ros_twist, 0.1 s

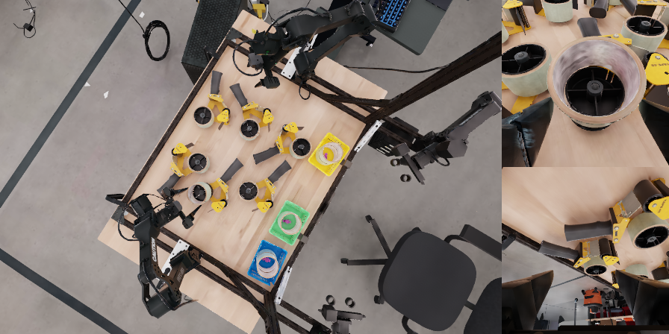R 147 -284 186, 36 44 -82, -77 64 0, 79. L 121 239 80, -32 -78 -53, -92 39 -1, 78. Camera -53 80 1090, 4 -7 -100, -86 -51 0

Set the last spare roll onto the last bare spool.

right_twist: {linear: {x: 0.000, y: 0.000, z: 0.000}, angular: {x: 0.00, y: 0.00, z: 0.00}}
right_gripper: {position: 0.080}
left_twist: {linear: {x: -0.005, y: -0.003, z: -0.031}, angular: {x: 0.24, y: -0.11, z: 0.05}}
left_gripper: {position: 0.038}
